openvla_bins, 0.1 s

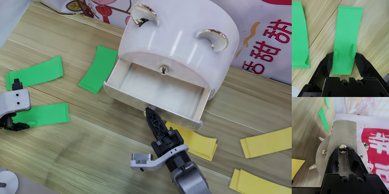R 9 37 604, -47 -79 39, -11 -39 -91, 19. L -312 52 725, 34 23 91, 26 91 -32, 51. Camera 711, 0 -35 -94

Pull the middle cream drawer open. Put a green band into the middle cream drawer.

126 133 126 128 128 128 19 128 128 128 128 128 128 32
